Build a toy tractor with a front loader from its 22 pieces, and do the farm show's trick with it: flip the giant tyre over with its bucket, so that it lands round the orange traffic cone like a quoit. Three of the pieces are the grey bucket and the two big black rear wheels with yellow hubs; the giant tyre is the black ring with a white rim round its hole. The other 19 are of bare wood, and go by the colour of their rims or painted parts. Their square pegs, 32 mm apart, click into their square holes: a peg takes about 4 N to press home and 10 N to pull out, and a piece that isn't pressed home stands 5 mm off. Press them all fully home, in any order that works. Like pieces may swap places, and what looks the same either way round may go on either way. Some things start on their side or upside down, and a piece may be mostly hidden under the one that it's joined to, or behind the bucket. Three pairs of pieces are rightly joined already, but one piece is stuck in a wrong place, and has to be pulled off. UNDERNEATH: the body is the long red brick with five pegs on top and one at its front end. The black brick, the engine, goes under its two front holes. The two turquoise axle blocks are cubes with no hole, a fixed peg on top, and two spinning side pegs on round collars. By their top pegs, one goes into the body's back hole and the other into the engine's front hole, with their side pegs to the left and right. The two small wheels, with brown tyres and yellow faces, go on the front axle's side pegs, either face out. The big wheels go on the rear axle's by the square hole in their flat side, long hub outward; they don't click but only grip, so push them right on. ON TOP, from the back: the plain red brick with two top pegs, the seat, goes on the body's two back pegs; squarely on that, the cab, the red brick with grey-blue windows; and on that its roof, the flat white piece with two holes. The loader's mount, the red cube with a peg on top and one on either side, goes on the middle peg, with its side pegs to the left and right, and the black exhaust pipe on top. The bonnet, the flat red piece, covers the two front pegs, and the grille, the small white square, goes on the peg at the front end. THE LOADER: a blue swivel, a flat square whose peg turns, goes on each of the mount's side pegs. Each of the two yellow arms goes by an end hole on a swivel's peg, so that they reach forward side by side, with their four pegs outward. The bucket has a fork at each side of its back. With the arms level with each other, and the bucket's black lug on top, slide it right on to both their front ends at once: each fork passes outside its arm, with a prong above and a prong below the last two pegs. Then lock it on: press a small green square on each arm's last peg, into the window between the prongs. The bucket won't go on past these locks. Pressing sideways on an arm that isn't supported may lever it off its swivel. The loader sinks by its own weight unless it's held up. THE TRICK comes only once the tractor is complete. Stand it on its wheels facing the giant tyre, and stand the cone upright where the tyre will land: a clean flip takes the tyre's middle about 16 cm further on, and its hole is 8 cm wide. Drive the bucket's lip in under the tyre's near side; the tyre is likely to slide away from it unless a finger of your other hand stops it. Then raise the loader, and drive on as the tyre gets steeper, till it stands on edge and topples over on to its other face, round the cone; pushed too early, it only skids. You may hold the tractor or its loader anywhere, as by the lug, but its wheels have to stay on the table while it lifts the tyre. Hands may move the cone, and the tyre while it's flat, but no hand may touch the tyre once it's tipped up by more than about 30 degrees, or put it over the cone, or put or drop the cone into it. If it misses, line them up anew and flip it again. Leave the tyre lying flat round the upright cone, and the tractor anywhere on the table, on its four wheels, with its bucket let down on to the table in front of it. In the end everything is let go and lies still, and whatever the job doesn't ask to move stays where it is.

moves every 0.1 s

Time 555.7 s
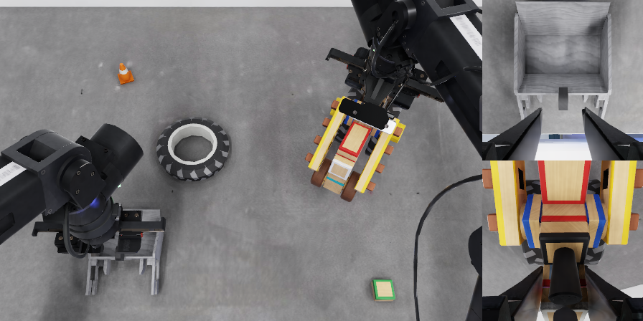C559 R558632361519592535413500549031 L455656303499600500600501500035

L501508503
L501508503
L501508502
L500509501
L501508502
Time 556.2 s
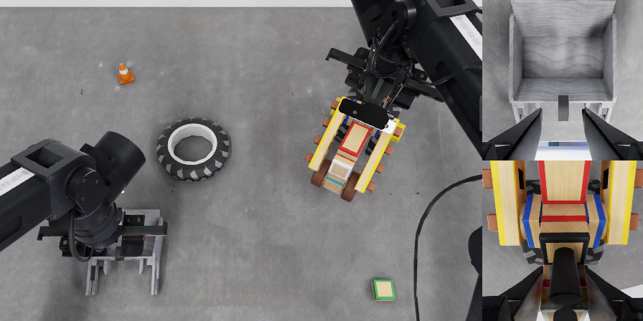C559 R558632361519592535413500549031 L455660303499600500600501501035

L501508502
L501508502
L501506502
L500504502501500500465
L500502501501500501465
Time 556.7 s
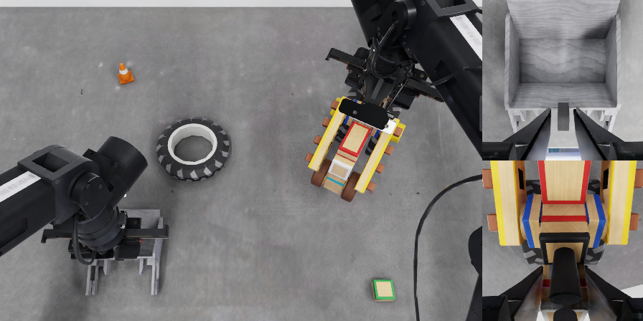C559 R558632361519592535413500549031 L455663303499600500600501501014

L500501501500500500480
L501500501500500500492
L501500501500500500492
L501500501500500500492
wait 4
L500492500
L500485499
L505470497
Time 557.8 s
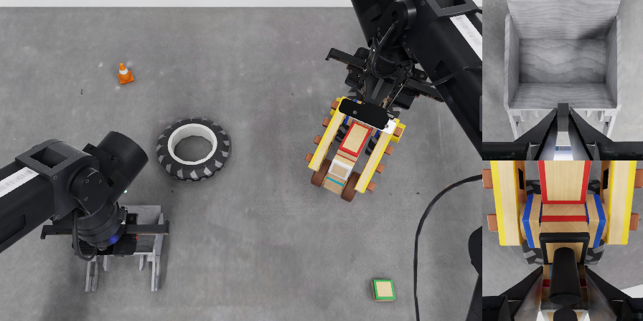C559 R558632361519592535413500549031 L456661304499600501600501501009

L509460496500501501492
L520461495505507501492
L528467493509512502492
L533478494511514501492
L534486497512513501492
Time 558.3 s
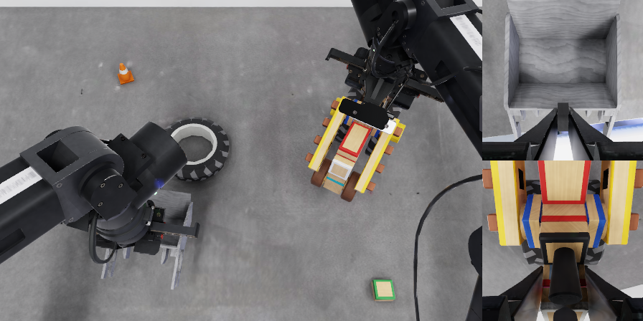C559 R558632361519592535413500549031 L467645302499599511599503486009

L522493499509508500492
L524496502510508500492
L530497502512510500492
L526497501509508499492
L527498503510508498492
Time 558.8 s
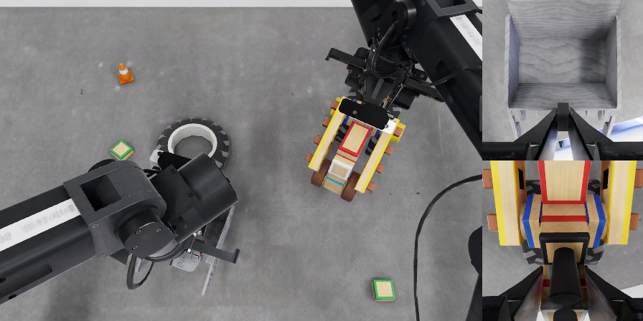C559 R558632361519592535413500549031 L481643301502597525595506470009

L531500504512510499492
L528501503510509498492
L528503504510509498492
L532505505512510498492
L529504505510509499492
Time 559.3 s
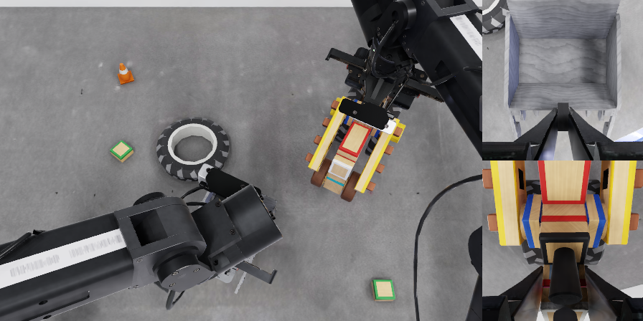C559 R558632361519592535413500549031 L494645302509591540590510457009

L531504506510509498492
L534506507512509497492
L532505507511509496492
L533506508511509496492
L536506510511509496492
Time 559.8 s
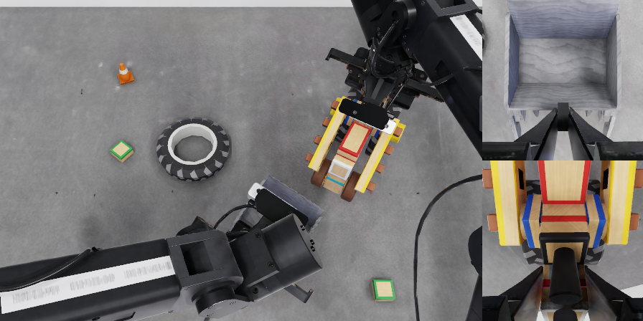C559 R558632361519592535413500549031 L511650304520583551582514444009

L532506510511508497492
L518501506512524510492
L507498504515539524492
L503498502518548533492
L502498502518550535492
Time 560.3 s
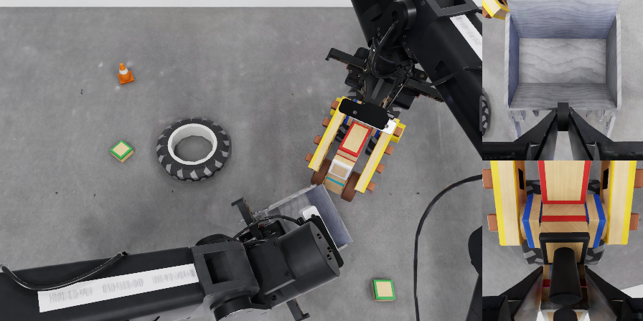C559 R558632361519592535413500549031 L517651306525579556537545419009

L502499502518551536492
L502499501518551536492
L502498501518551536492
L502498501517551536492
L502499500517552536492
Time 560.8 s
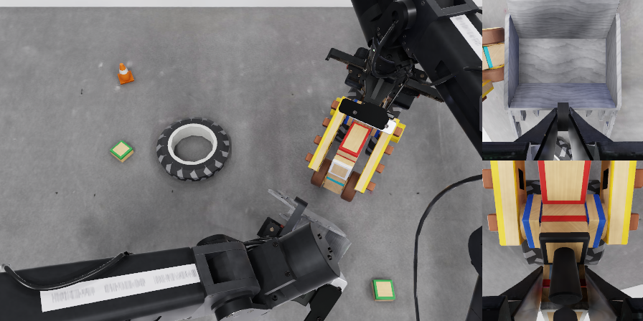C559 R558632361519592535413500549031 L518651307525579556452560437009

L502499500517552536492
L502500500517552536492
L502499499517551536492
L501499499517551536492
L501499500516552536492
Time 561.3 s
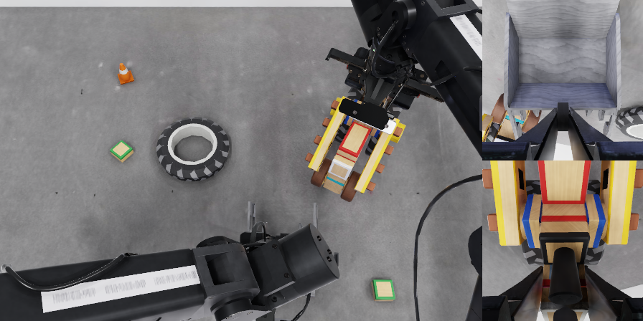C559 R558632361519592535413500549031 L519651306525579555404516521009

L513502504514536522492
L524505507510521507492
L520504506506509500492
L516502508504505499492
L515502511503504499492
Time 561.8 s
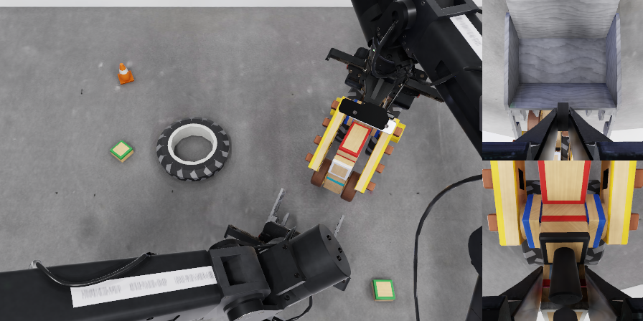C559 R558632361519592535413500549031 L525653308531576557411501546009

L516501511503504499492
L514500510503503499492
L512500508502503499492
L507500505
L504499505
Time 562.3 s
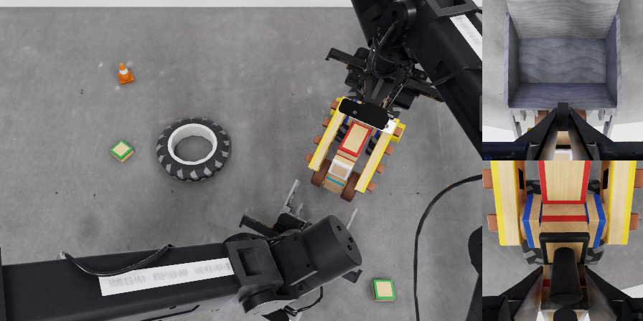C559 R558632361519592535413500549031 L531654312534573559413500550009

L505498505
L505497506
L505497506
L504498506
L502500503
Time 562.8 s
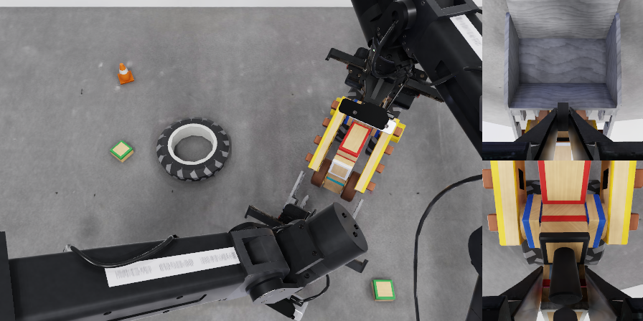C559 R558632361519592535413500549031 L533652315534573560413500550009

hold
L501502499
L501502499
L501502499
hold
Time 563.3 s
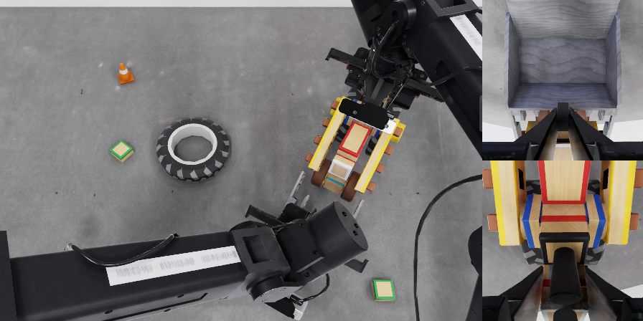C559 R558632361519592535413500549031 L533652315535573559414500550009

hold
hold
hold
L502499504
L503498507
L503498507
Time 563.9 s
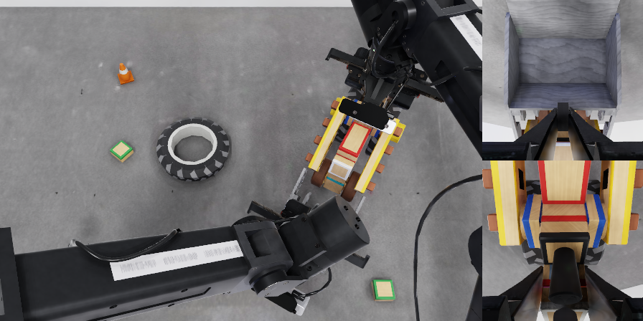C559 R558632361519592535413500549031 L534652316535573559414500550009

L502498504
L503497505
L504495508
L504495509
L503496507
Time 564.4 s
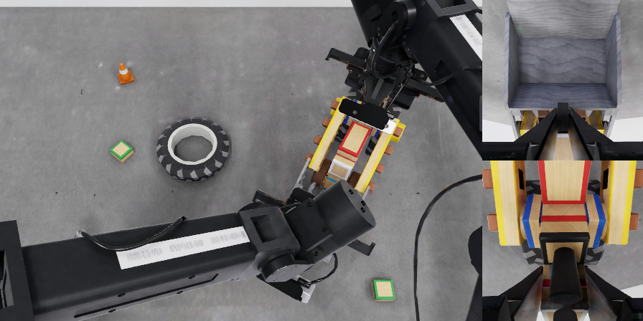C559 R558632361519592535413500549031 L535650320535573559414501550009

L503497505
L503496505
L503496506
L503496506
L502498503
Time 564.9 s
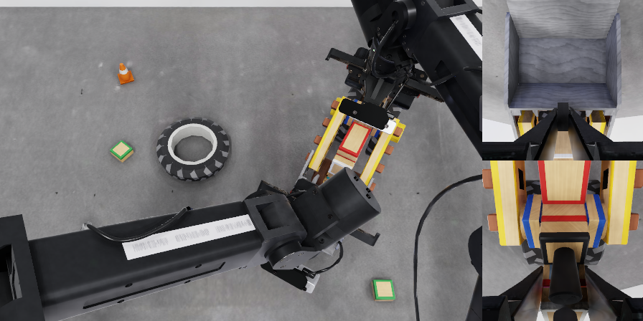C559 R558632361519592535413500549031 L537648322535573558414500550009

hold
hold
hold
R499502496498500500490 L505493508502499498492
R497504494496499501490 L509487516503499497492
R497504494497499501490 L506488514503499498492
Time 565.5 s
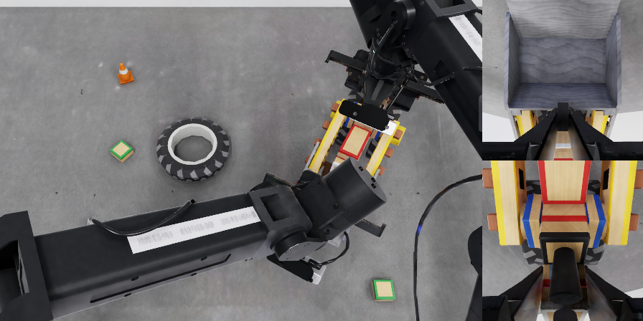C559 R558633360519592533413501549031 L539646325536572560414501550009

R496504495497499501490 L505489512502498498492
R495505493496499502490 L506487514503498497492
R495505491495499502490 L507484516504498496492
R493505491495498503490 L506485515505498496492
R493506490495498503490 L505486513505498496492
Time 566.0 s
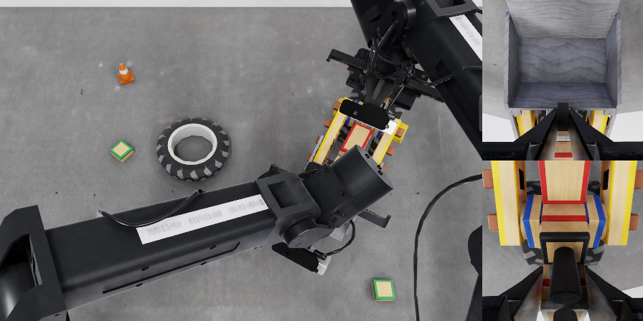C559 R558633361521592534413501550031 L541645327535573559414501551009

R492507490494498503490 L504486512505497496492
R492505492496498503490 L502488509504498497492
R493503494497498503490 L501491507504498497492
R494502496498499503490 L500493505503498498492
R495502497498499502490 L500494504503499498492
R496501498499499502490 L499496503502499499492
